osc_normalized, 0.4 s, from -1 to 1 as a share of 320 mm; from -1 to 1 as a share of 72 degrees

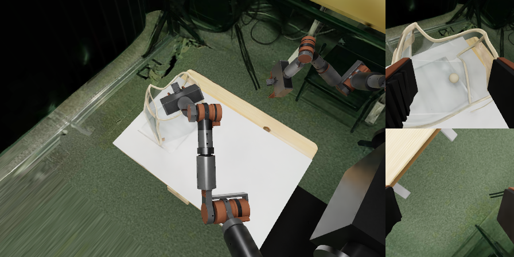R 461 -447 91, 28 2 -96, 62 -76 17, 72. L 707 -35 313, 60 -45 -66, -49 -86 14, 53. Camera 261 458 1252, 28 -38 -88, -80 -60 0

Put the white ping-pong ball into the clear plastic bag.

[0.000, 0.000, 0.000, 0.000, 0.000, 0.000, -1.00, -0.006, 0.005, 0.019, 0.000, 0.000, 0.000, -0.44]
